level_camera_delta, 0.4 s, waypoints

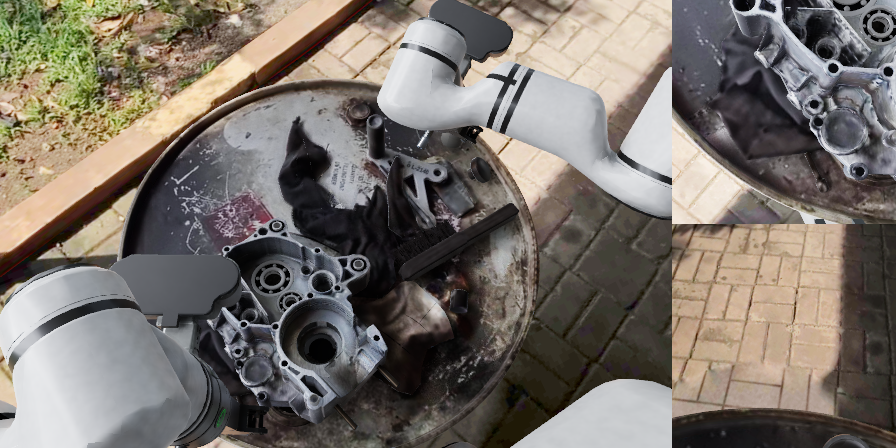R 182 599 478, 30 84 45, 83 0 -56, 35. L -110 552 51, 0 100 0, 100 0 -1, 21. Camera 644, 0 89 46, 100 0 0

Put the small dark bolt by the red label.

R503450485498493501489 L502520506500497500499
